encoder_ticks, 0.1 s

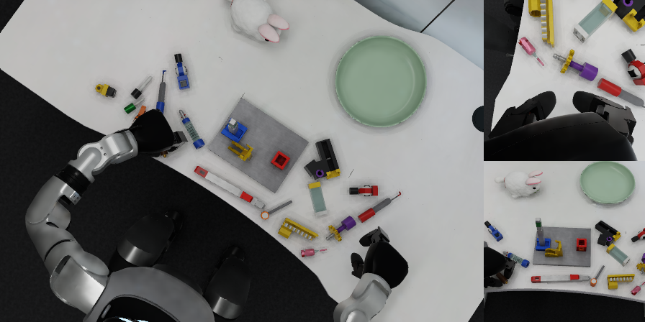R joints -6 -59 8 -1 -18 21 22, 288 -282 69, 1 34 -94, 100 -2 0, 19, tips -10 62 133, -10 90 131, -47 33 64. L joints -10 48 -20 13 43 -24 -12, 268 187 11, -15 -12 -98, 74 -68 -3, 15, tips 4 71 122, 6 92 129, 44 39 55. Camera 242 -26 1392, 6 4 -100, 50 -87 0
1985,1372,2144,2033,1841,2285,2299,19,-10,62,133,-10,90,131,-47,33,64,1936,2596,1819,2194,2542,1774,1912,15,4,71,122,6,92,129,44,39,55

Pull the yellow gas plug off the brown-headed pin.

1985,1372,2144,2033,1841,2285,2299,18,-10,62,133,-10,90,131,-47,33,64,1991,2566,1866,2061,2541,1948,1849,0,4,70,123,6,93,129,44,39,55
